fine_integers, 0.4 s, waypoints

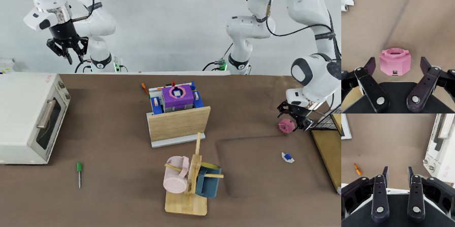R 401 -367 344, 0 0 -100, 12 -99 0, 36. L 497 534 56, -2 -3 -100, -83 -56 4, 85. Camera 1031 -35 884, -58 3 -81, 1 100 2
40114,-36696,34403,31329,1901,-24,3602,49730,53406,5622,27389,-14551,-62,8482

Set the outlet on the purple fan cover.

40111,-36683,34388,31330,1900,-21,3665,50132,53502,4371,27433,-14645,-50,8412
